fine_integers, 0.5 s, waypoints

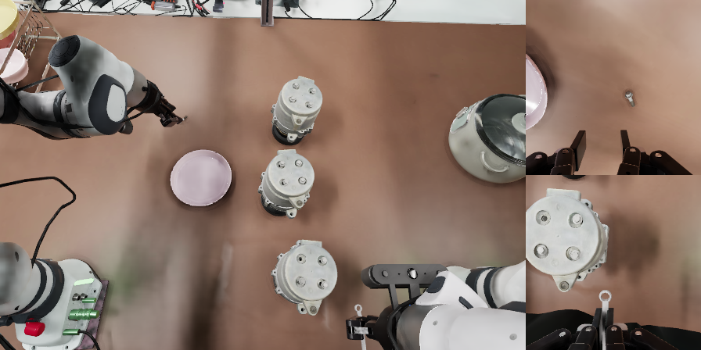R -53 -173 250, 1 13 -99, 2 -99 -13, 7. L 473 274 112, 24 -28 -93, 85 53 6, 41. Camera -2 20 838, 37 -1 -93, 2 -100 2
-5328,-17337,25012,-30066,-303,-193,745,47326,27398,11172,13576,24242,-1817,4133

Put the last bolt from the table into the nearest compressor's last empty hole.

-5323,-17354,25017,-30067,-300,-191,0,53085,29560,4675,8768,26300,-1685,4129
